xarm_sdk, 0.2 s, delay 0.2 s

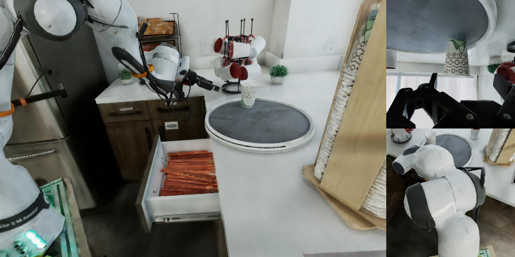R 787 90 155, 83 -33 -44, 36 93 -2, 88. Camera 197 -593 459, 47 73 -50, 81 -58 -7
arm.set_servo_cartesian([787.1, 90.4, 154.9, -177.7, 63.7, 161.0])
arm.set_gripper_position(850)

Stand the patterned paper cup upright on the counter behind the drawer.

arm.set_servo_cartesian([844.8, 71.8, 135.4, -180.3, 65.7, 158.2])
